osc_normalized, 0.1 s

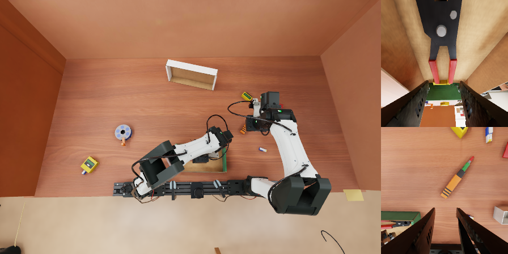R 279 -260 123, 20 2 -98, -4 -100 -3, 39. L 156 12 48, -7 37 -93, -100 -5 5, 56. Camera 39 25 878, 30 0 -95, -1 -100 0

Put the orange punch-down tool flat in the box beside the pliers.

[0.033, -0.024, -0.015, 0.009, 0.027, -0.070, 0.14, 0.005, 0.025, 0.086, 0.001, -0.002, 0.028, -0.20]
